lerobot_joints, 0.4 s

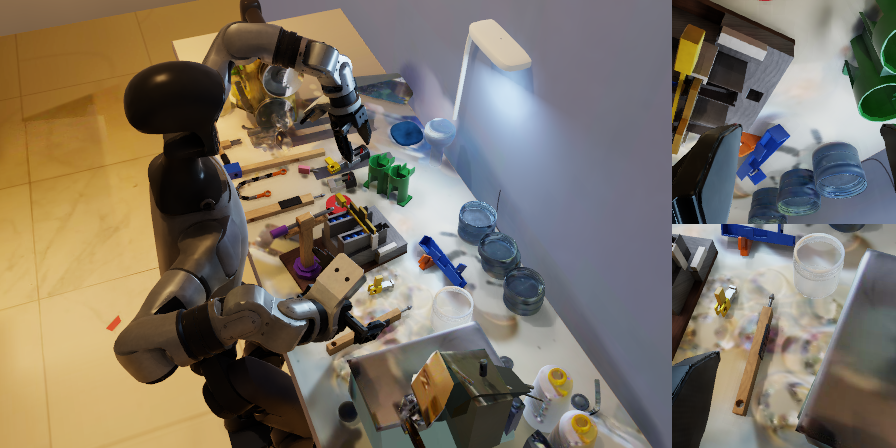R joints 71 -62 -97 -31 86 49 42, 171 -269 234, 72 34 -60, 41 -91 -2, 81. L joints -139 55 -132 11 83 -50 39, 321 127 162, 21 -23 -95, 78 62 2, 59. Camera -43 -771 1028, 22 63 -75, 94 -33 0
{"right_j1.pos": 70.5, "right_j2.pos": -62.0, "right_j3.pos": -96.8, "right_j4.pos": -31.0, "right_j5.pos": 86.5, "right_j6.pos": 49.5, "right_j7.pos": 41.7, "right_grip.pos": 100, "left_j1.pos": -138.5, "left_j2.pos": 55.4, "left_j3.pos": -132.0, "left_j4.pos": 11.0, "left_j5.pos": 83.4, "left_j6.pos": -50.0, "left_j7.pos": 38.7, "left_grip.pos": 72}

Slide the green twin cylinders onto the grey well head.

{"right_j1.pos": 70.5, "right_j2.pos": -62.0, "right_j3.pos": -96.8, "right_j4.pos": -31.0, "right_j5.pos": 86.5, "right_j6.pos": 49.5, "right_j7.pos": 41.7, "right_grip.pos": 100, "left_j1.pos": -131.3, "left_j2.pos": 58.6, "left_j3.pos": -131.7, "left_j4.pos": 19.0, "left_j5.pos": 69.9, "left_j6.pos": -50.8, "left_j7.pos": 24.0, "left_grip.pos": 79}
